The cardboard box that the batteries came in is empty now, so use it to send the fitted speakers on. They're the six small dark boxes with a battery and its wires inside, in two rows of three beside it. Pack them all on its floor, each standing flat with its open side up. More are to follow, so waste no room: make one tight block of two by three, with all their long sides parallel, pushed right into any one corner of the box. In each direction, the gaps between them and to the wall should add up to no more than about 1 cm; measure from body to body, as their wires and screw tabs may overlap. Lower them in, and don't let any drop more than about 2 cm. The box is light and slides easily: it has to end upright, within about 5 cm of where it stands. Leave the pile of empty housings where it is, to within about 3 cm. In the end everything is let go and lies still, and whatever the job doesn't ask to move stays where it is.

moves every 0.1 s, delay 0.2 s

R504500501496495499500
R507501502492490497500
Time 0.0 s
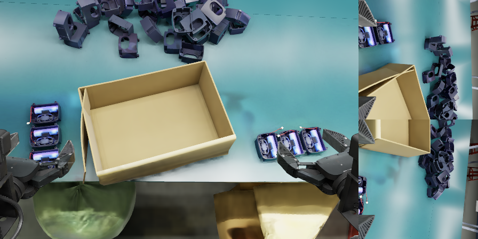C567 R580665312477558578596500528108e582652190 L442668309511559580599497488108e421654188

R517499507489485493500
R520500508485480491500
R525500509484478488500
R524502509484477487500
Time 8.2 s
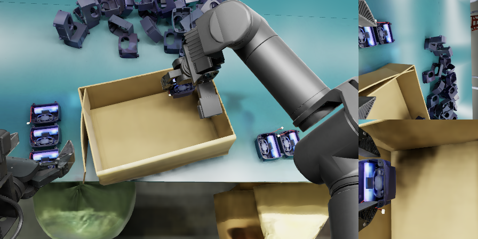C567 R515701356492596526404500471075e565613285 L442668309511559580599497488108e421654188

R502531498
R502526498
R500516503
R499510506
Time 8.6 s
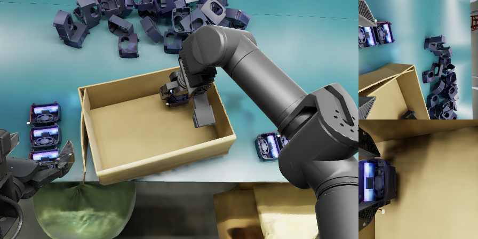C567 R515712356492596525404500471075e560615285 L442668309511559580599497488108e421654188

R500503505500500499514
R502501502500500499509
R503499500502502494507
R503496499503503489500
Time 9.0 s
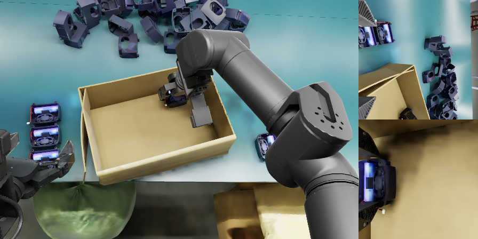C567 R514713358492596525404500471081e555615285 L442668309511559580599497488108e421654188

R497494496504504486500
R497493495505505483500
R499495496504504486489
R503496497503503489489
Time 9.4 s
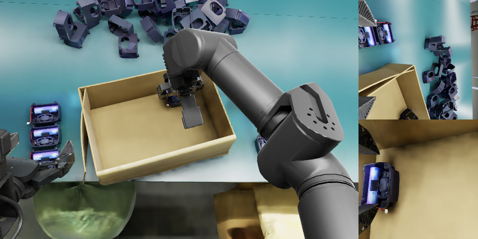C567 R516710358516594532405523478082e552615285 L442668309511559580599497488108e421654188

R511499500501502494479
R512501501500500499484
R517501503500500499485e512495503
R519501504500501499492e511494504
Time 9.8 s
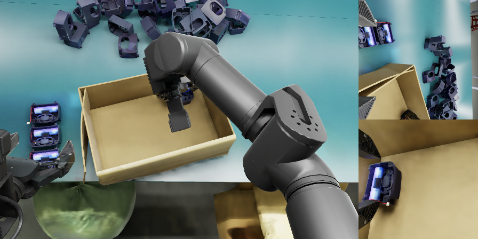C567 R518708358524591534407532480063e548616284 L442668309511559580599497488108e421654188

R516500506
R512500504
R503500500
R498500499
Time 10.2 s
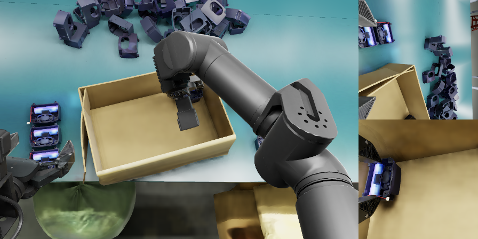C567 R523708359525591534407533481056e551614285 L442668309511559580599497488108e421654188

R497500498
R499501499
hold
R501501499
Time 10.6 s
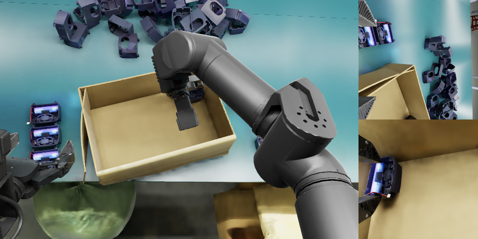C567 R522708359525591534408533481056e551614285 L442668309511559580599497488108e421654188

R501501499
hold
R501502499
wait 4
R498489496
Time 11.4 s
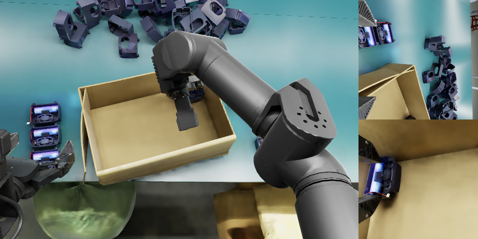C567 R522708359525591534407533481056e552615285 L442668309511559580599497488108e421654188

R495478492
R494464490501506502500
R496455489501513504500
R505454491502523507500
R512455492503529508500
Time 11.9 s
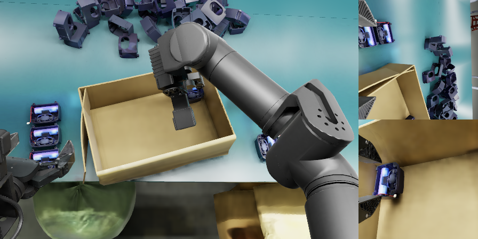C567 R521695355528591531406532491056e560616284 L442668309511559580599497488108e421654188

R524464488503531508500e541505491
R530469485503531508500e545502489
R546480482503531506514
R550489478503530507514
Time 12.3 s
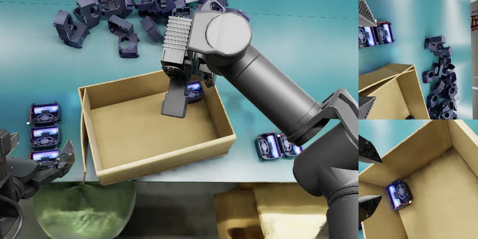C567 R530679350531593522409521536056e575618280 L442668309511559580599497488108e421654188

R559497474503529506522
R562500472503528505515
R563509471502529506520
R562514472502529506514
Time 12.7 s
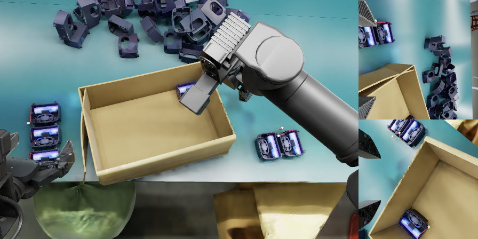C567 R553676341529595514432510573077e595617270 L442668309511559580599497488108e421654188

R559524473501523505509e540490464
R556532473501517504500e536486465
R555538474501515502500
R550543474500515502500
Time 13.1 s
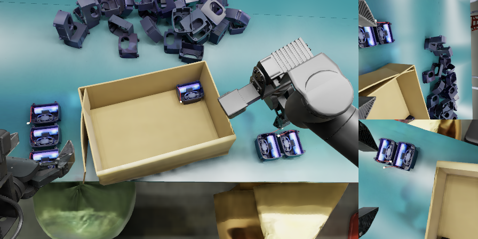C567 R577684332524597508461502592091e611616256 L442668309511559580599497488108e421654188

R544540477499513502500
R540535480499512502500
R528525486500509502500
R520518489500506501500
